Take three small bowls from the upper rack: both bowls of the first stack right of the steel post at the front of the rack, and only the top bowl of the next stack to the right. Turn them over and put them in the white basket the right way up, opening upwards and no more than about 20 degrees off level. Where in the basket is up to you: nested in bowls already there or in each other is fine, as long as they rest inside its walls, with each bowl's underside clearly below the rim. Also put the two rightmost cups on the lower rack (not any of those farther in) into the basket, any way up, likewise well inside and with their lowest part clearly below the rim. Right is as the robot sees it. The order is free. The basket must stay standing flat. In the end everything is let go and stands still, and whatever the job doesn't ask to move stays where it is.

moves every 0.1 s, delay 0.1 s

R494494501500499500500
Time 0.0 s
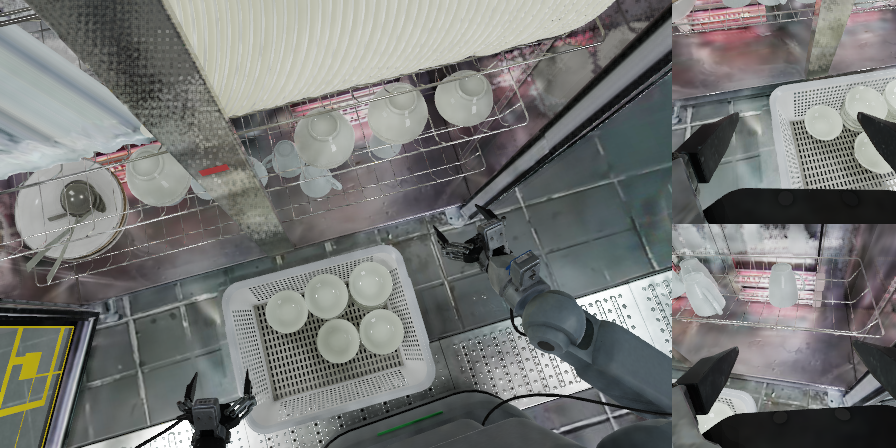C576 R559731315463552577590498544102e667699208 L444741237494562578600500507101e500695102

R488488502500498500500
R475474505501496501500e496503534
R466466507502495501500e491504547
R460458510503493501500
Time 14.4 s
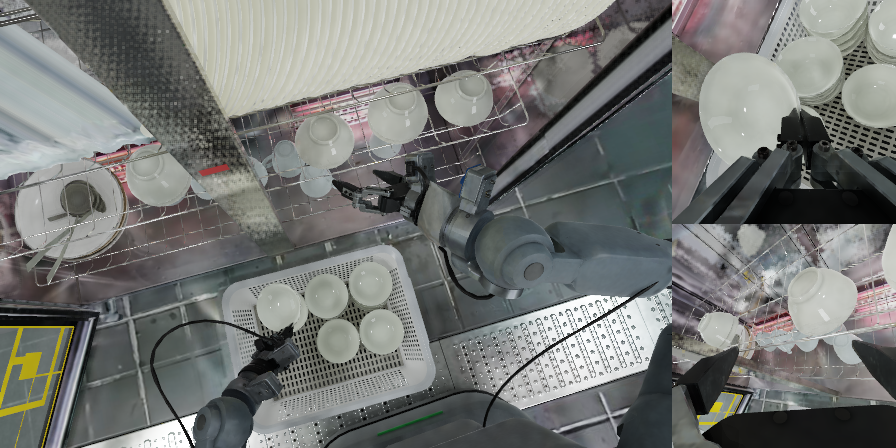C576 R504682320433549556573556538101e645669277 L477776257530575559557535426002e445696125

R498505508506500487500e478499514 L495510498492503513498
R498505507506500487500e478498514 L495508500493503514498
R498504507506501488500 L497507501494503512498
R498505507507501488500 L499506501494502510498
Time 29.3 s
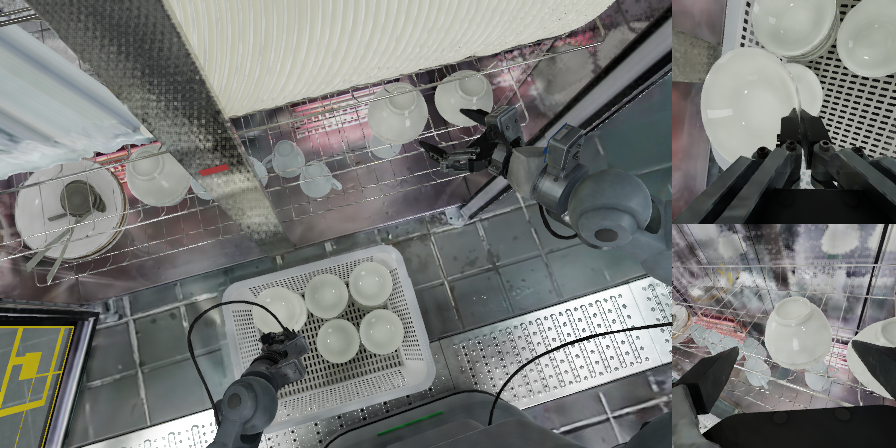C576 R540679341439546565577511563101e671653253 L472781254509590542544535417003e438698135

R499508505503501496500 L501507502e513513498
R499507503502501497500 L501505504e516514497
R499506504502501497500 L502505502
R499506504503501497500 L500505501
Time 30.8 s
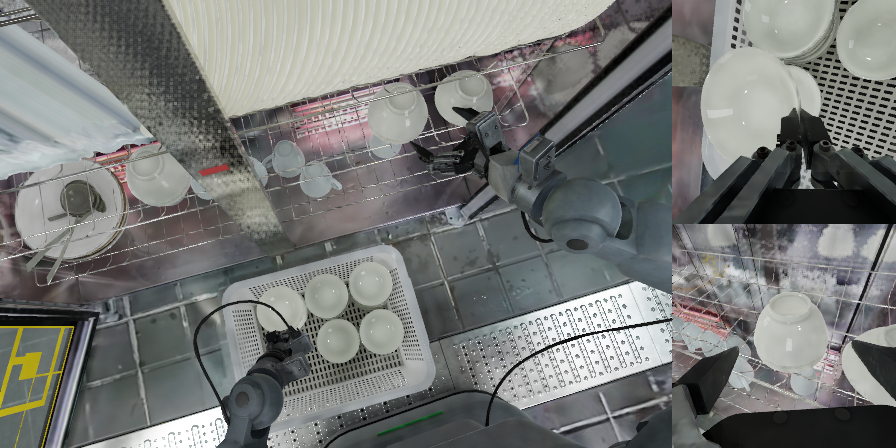C576 R538683343445546570578498563101e668653258 L474786255509590542544535417003e447705134

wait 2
R497502504 L500505500
R493505508501500501500 L500511500
R486509516502500502500 L500522499
R482514520502499502500 L500529499e519514499
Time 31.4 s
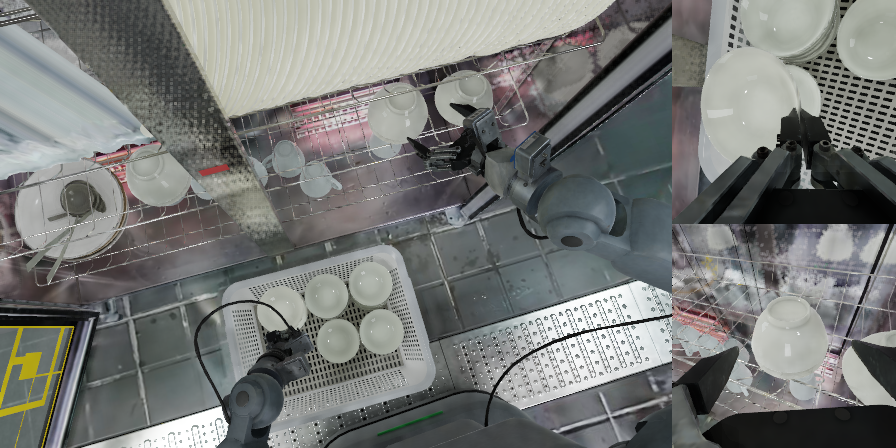C576 R537684346445544571578498562101e666654260 L474788255509590543544535417003e448707134

R481516522 L500532499e521515499
R483517523501500501500 L500531498
R486515518 L500525498
R490515514 L501519500
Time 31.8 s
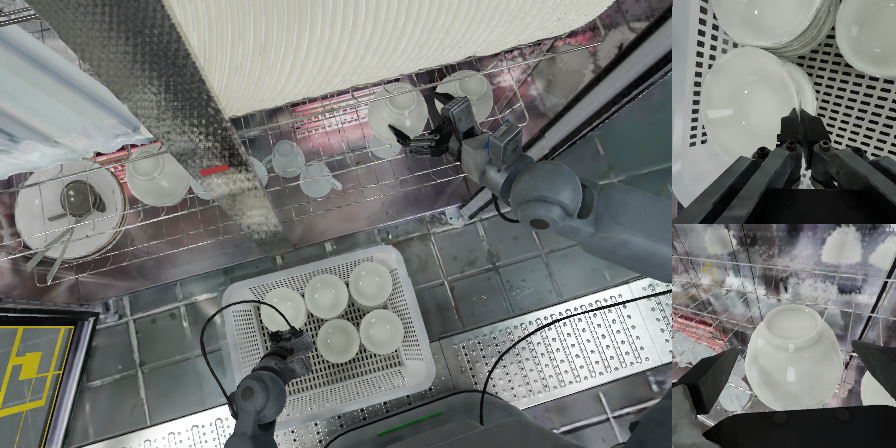C576 R529689354443541572578498563101e660658267 L474800254509590542544535417003e454711134

R492511510 L502513502
R494508507 L501510502e509507501
R496506504 L501507501e509506500
R497504503 L500505500
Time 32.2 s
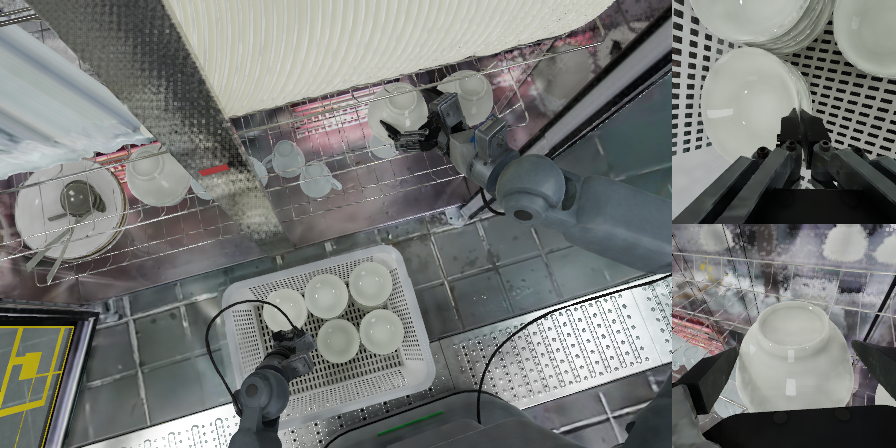C576 R526693358443541572578498563101e657660270 L475805255509590543543535417003e457713135

R498503501 L500503499
R498502500e499495502
R499502500500500500460e499494502 L500501500500499500520
R499500501500500500460 L500501500500499500520
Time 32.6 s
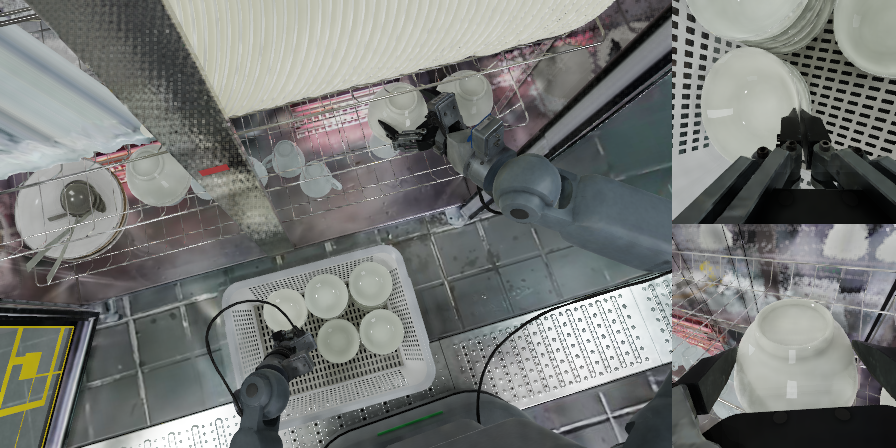C576 R526694358443541572578498563100e656660271 L475806255509590542544535417004e458714135

R500499501500500500460 L500501500500500500516
R500499501500500500460
R499494500500500500460 L499497498
R499489500 L500492498
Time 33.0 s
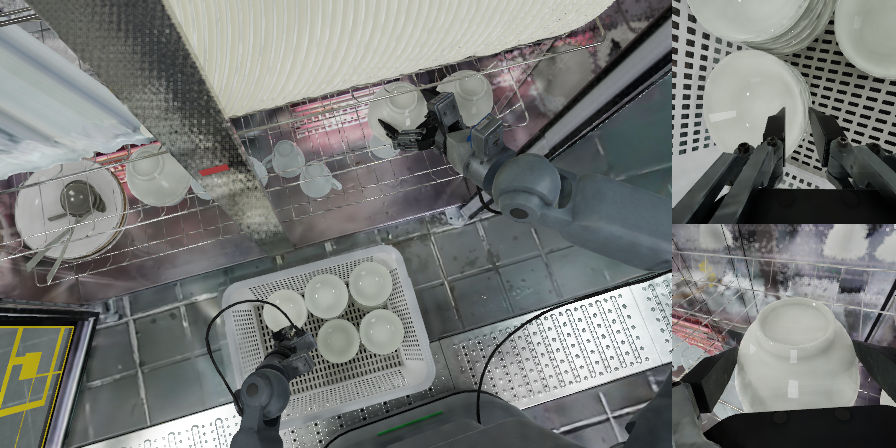C576 R526694359444541572578498563099e656659271 L475806255509590543544535417021e458714135

R499477500 L499482495
R499467500 L499474494
R503465496 L499469495e500493489
R508470492 L501468497502500499500e503494488
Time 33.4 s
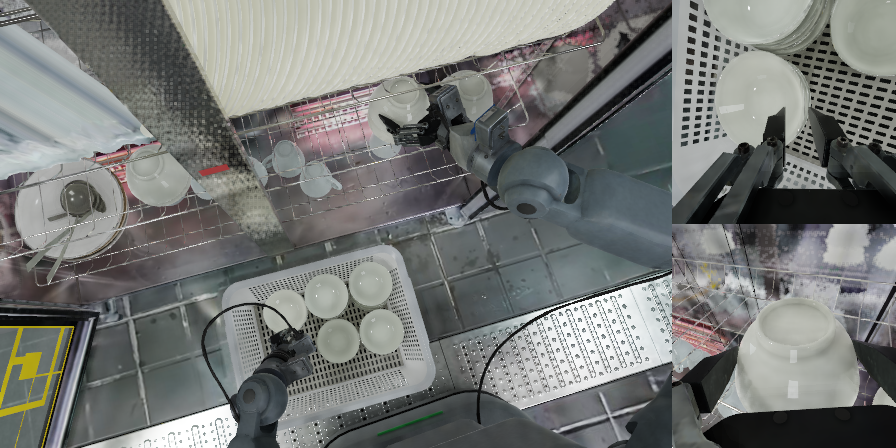C576 R526686358444542571578499563099e656657271 L474799253508590542544535417021e457711132

R513482482 L506468501504499495508
R515488475 L509469503505499493508
R515495470 L509469506506499492506
R514496467 L511470508506499491500
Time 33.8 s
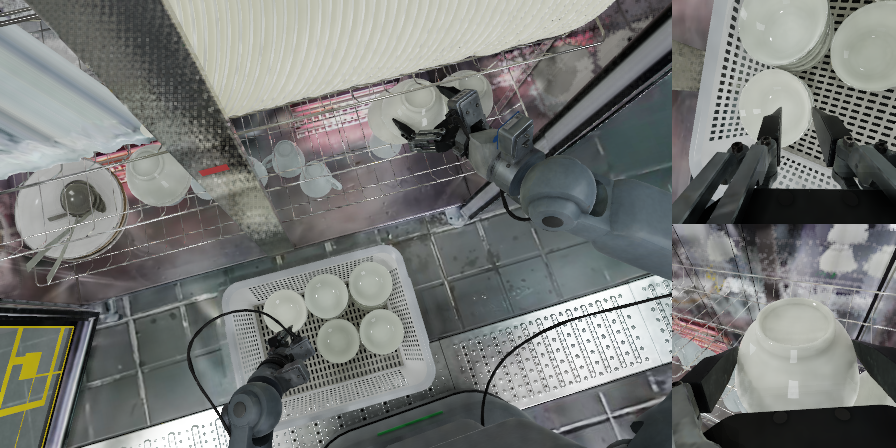C576 R531680351444541572578498562099e662654265 L477786254515587547548536420028e458709128

R514498466 L511470509507499491500
R514498466 L512470509507499490500
R514498465 L511471508507498490500
R514498465 L511471508507498491500
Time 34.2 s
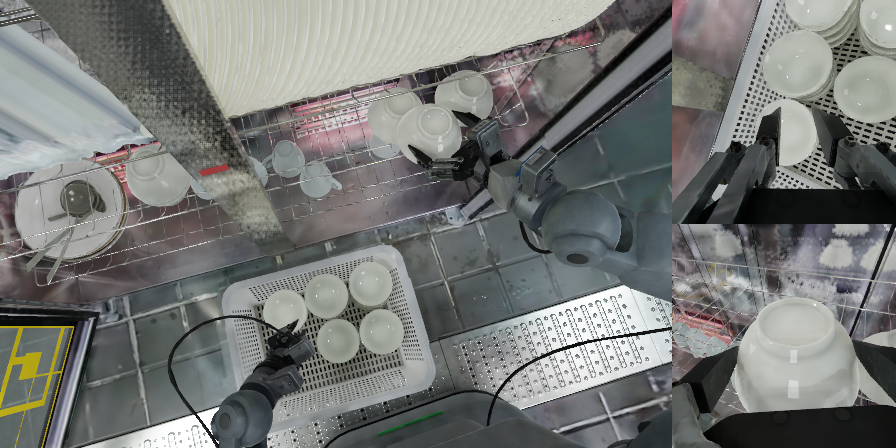C576 R538680338444541572578498562099e669651256 L482774257526579555554536424029e461708125

R514498466 L512471508507499491500
R514499466 L512470509507499490500
R505503469498499503490 L511471509507498490500
R496506471496499506490 L511471508507499490500
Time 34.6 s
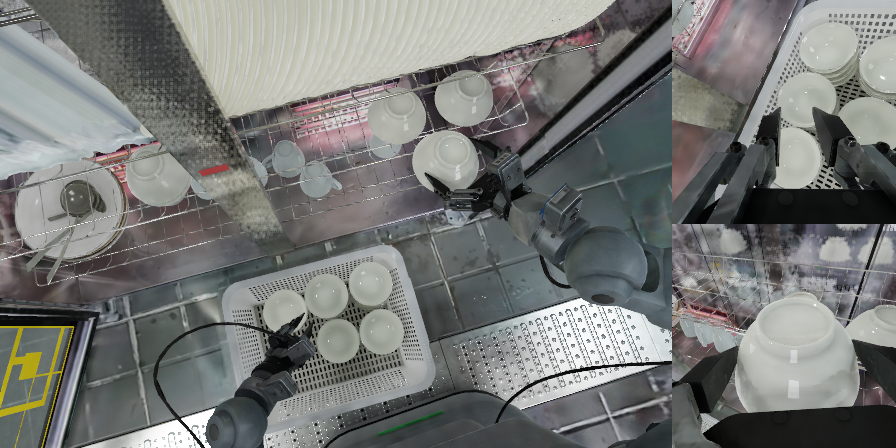C576 R544680326444541572578499562099e676649245 L487762261535569563560535428029e465709122

R485512477492499509490 L511471508507499491500
R478515481490500511490 L511471508507499491500
R472517483489500512490 L513470508507499490500
R471518483489499513490 L512471508506499490500
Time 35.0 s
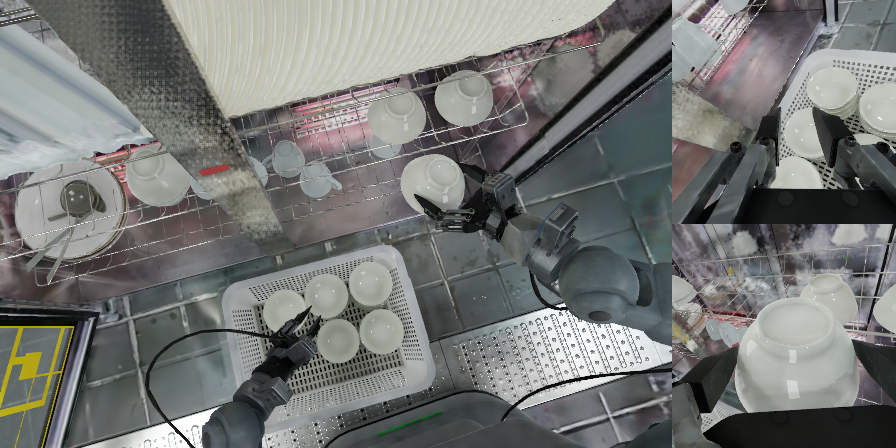C576 R538684318438541567577517561099e676649245 L492750265543557570566533433029e470710121

R471518484489499513490 L512471508506499490500
R472519486489500513490 L511470509507498491500
R471518485489499513490 L511470509508498491500
R472518484488499513490 L511470509508499490500
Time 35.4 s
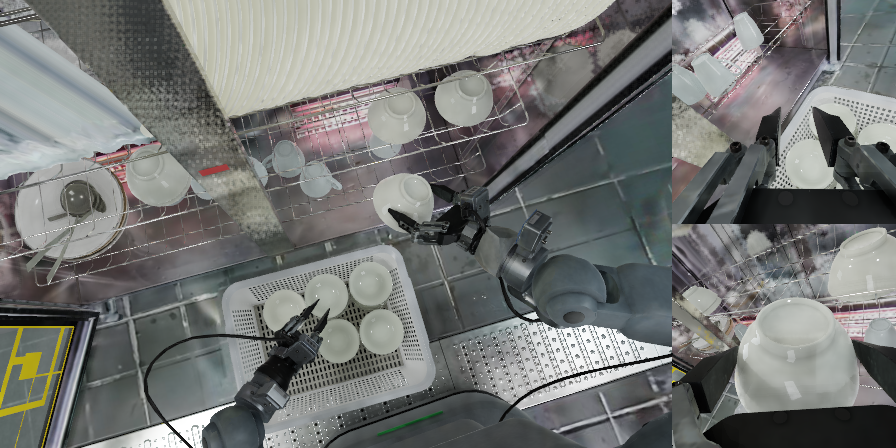C576 R526691312430538561571540557099e672654252 L497738268548544576572529437029e476712122

R473518486489500513490 L510474507507499490500
R473517486489500513490 L509476507507499491500
R476516487488499513490 L508479507507499490500
R479514489489499513490e491523505 L506481507507498490500
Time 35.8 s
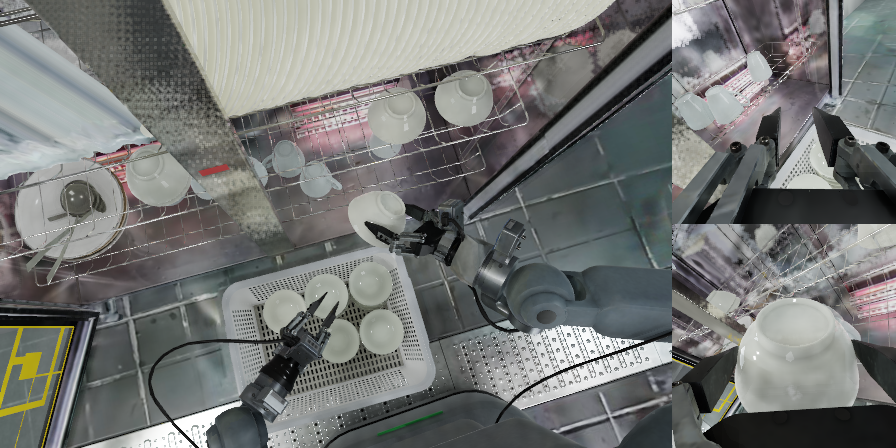C576 R516697306423533555561562549099e667661258 L502727271553529580577525441029e482715122

R482512491489500513490e492523502 L505485506506498490500
R483511491489500513490 L506486504506499490500
R486508494489500513490 L505489503507499490500e503499498
R488508495489500513490 L504490503507499490500e500498497
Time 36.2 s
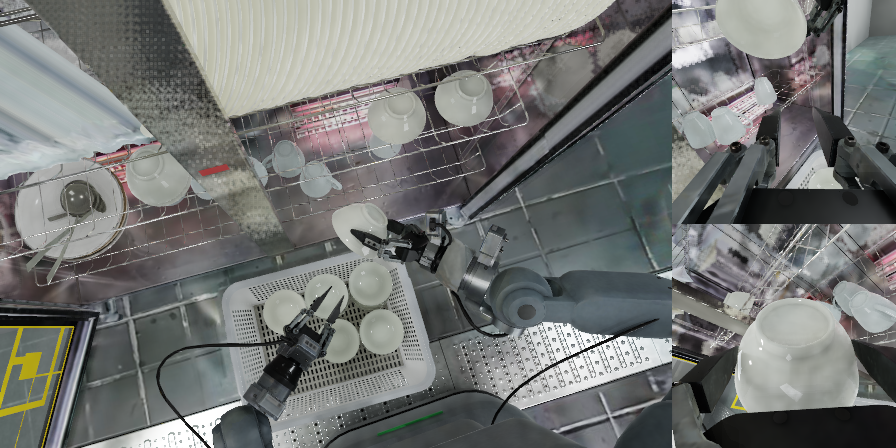C576 R509701303417526549548579538099e664669259 L504720273554513583581519445029e487716123

R490506496489500513490 L504495502506499490500
R490505496489500513490 L504494502506499490500
R492504497489501513490 L504494503506499490500e500500500
R492504497489500514490 L504493502506499490500e495499499
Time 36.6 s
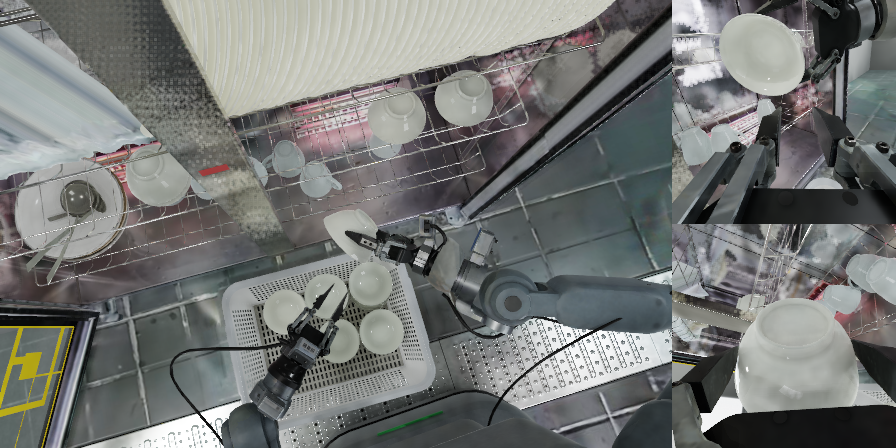C576 R505704301413518546532592524099e662674259 L505715274553497585584513448029e489716123

R493504497490500513490 L504495502505499491500
R494504498491500511490 L503496502505499492500
R495502498494500508490 L502496502504499494500e494500501
R495501499495500507490e496515494 L502496502504500494500e489499500
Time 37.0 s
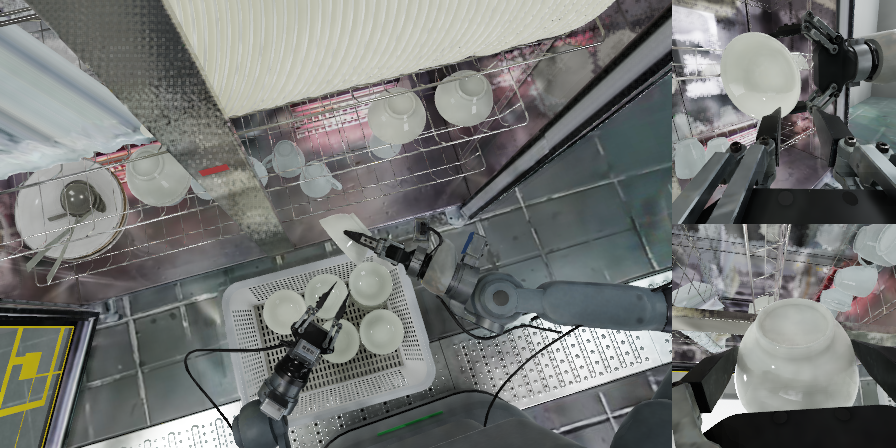C576 R502705300411509544516598511099e660680258 L506712275550484585587506450029e490717123

R495501498494500508490e496516494 L503496501504500494500
R495501498493500509490 L502497502504500494500
R496501498495500507490 L502497501503500495500e494500502
R497501499496500505490 L502497502502499496500e489499501
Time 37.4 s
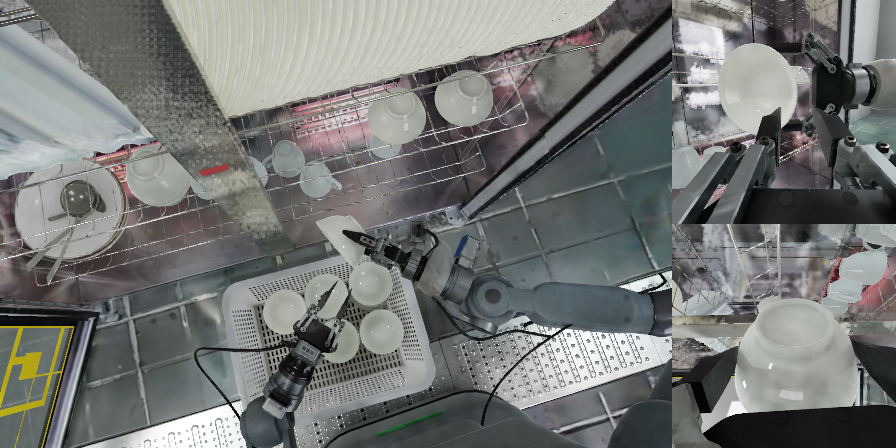C576 R501706299410504543505600503099e658685256 L507710275548475584587502451029e488717124

R498499499498500503490 L502499501
R499498500
R499497500
R499497500
